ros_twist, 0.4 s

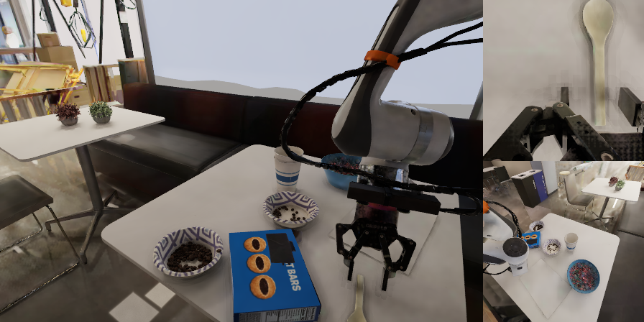R 351 80 20, -11 51 -85, 98 19 -1, 55. Camera 331 519 444, 53 -74 -42, -82 -57 -1

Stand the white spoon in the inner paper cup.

twist: {linear: {x: 0.001, y: -0.001, z: 0.001}, angular: {x: 0.00, y: 0.00, z: 0.00}}
gripper: {position: 0.056}
